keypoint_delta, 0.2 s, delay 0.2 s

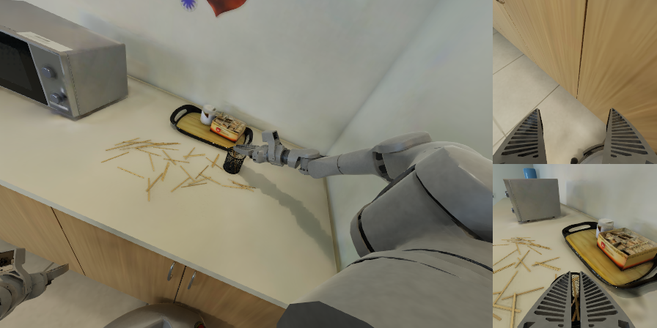R 131 520 736, -68 48 56, 64 0 77, 13. L -392 817 238, -23 85 48, 89 -1 45, 119. Base. Head -33 45. Camera 641, 21 62 76, 95 -32 0

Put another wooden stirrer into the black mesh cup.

R501490499498501496504501503 L500500500 B500500500 E500499
